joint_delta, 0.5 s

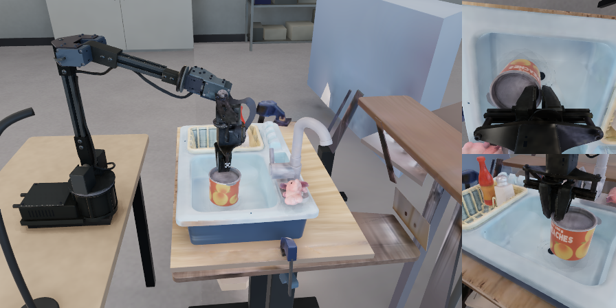R joints -10 0 15 1 75 -17, 287 -50 125, -1 2 -100, -11 99 2, 6. Camera 256 -690 530, 6 86 -51, 100 -7 0

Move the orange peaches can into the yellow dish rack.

R499485480501526499494
